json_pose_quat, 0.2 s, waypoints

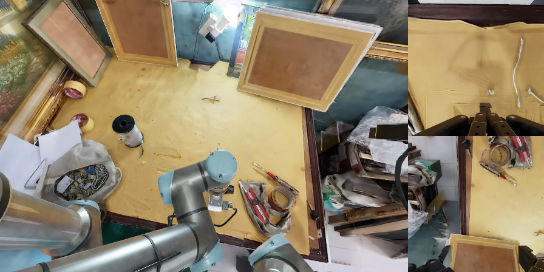R 375 -365 431, 48 0 -88, 2 100 1, 88. L 303 -19 41, 0 1 -100, 5 100 1, 0. Camera 153 6 776, 46 5 -89, 11 -99 0
{"right": {"position": [0.375, -0.365, 0.431], "rotation": [0.248, 0.012, 0.969, 0.003], "gripper": 0.088}, "left": {"position": [0.303, -0.019, 0.041], "rotation": [0.000, -0.025, -1.000, -0.005], "gripper": 0.000}}

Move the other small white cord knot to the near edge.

{"left": {"position": [0.381, -0.025, 0.036], "rotation": [0.003, -0.026, -1.000, -0.003]}}
